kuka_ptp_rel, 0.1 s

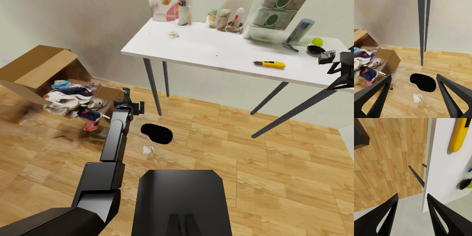R joints -51 71 38 -81 -57 69 83, 525 -509 81, 26 -20 -95, 91 -29 31, 61. L joints 6 -9 0 87 1 0 -35, 609 277 -154, 84 10 -53, 2 -99 -15, 99. Torso joints 120. Base. Camera 217 25 351, 50 0 -87, 0 -100 0

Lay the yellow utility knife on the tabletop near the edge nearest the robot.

R: GRIP(61.6)
SET_base({forward 5.2, left 0.5, turn_left 0.30})
